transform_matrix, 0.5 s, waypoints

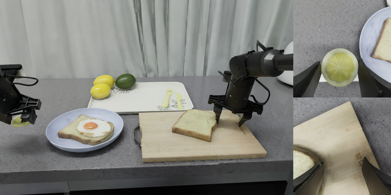R 365 -250 36, 34 -7 -94, -41 -91 -8, 55. L 333 335 89, 51 -3 -86, -10 -100 -3, 57. Camera -273 59 426, 90 -8 -43, -9 -100 0
right matrix: 0.847 -0.408 0.341 0.365 -0.409 -0.910 -0.073 -0.250 0.340 -0.078 -0.937 0.036; gripper: 0.055
left matrix: 0.853 -0.096 0.512 0.333 -0.096 -0.995 -0.026 0.335 0.512 -0.026 -0.858 0.089; gripper: 0.057

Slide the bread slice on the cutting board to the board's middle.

right matrix: 0.843 -0.415 0.342 0.357 -0.413 -0.907 -0.084 -0.240 0.345 -0.070 -0.936 0.039; gripper: 0.054
left matrix: 0.848 -0.035 0.528 0.341 -0.033 -0.999 -0.014 0.365 0.529 -0.005 -0.849 0.072; gripper: 0.055
